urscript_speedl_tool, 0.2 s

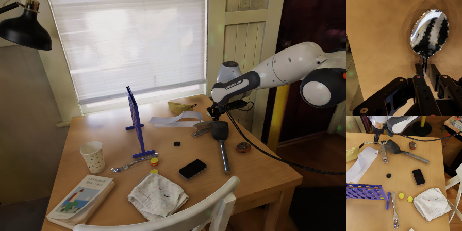R 198 579 1030, -10 95 29, -94 0 -35, 16. Camera 595, -3 47 88, 100 7 0

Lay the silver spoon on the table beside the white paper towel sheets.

speedl(in_tool([0.001, -0.003, -0.002, 0.02, 0.00, 0.01]), a=5)
rq_move(188)
